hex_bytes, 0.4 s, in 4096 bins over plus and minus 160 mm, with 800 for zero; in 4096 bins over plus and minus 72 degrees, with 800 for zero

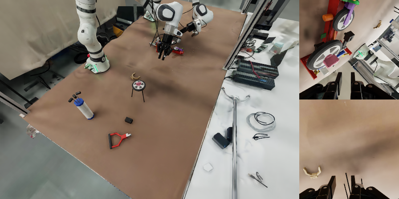R 79 672 846, -29 84 -45, 72 -12 -68, 33. L 246 710 1233, -90 33 -30, 0 -66 -75, 20. Camera 852, -1 82 57, 100 2 0

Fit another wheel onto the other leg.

34298C9CD8FE91F90AA04800800800800800800C7D
